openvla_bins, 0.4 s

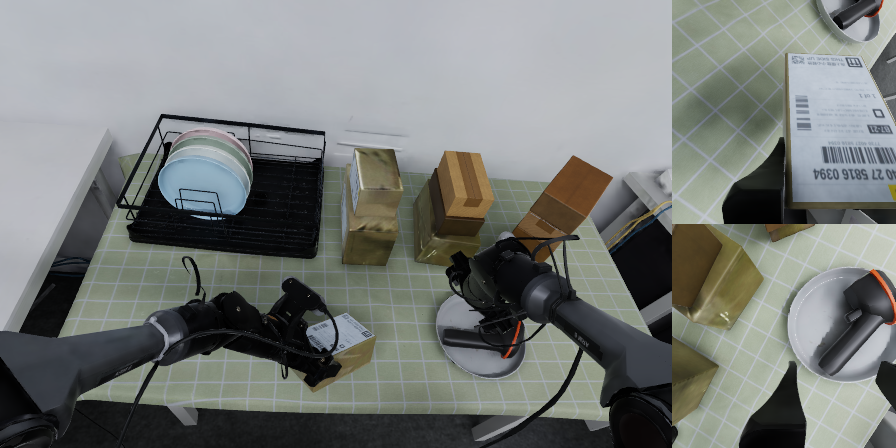R 246 135 716, 13 34 93, 46 81 -36, 70. L -30 214 661, 52 43 73, 64 36 -68, 76. Camera 765, 11 -61 -79

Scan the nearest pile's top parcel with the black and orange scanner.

134 137 132 106 149 177 179 127 137 125 127 125 132 91
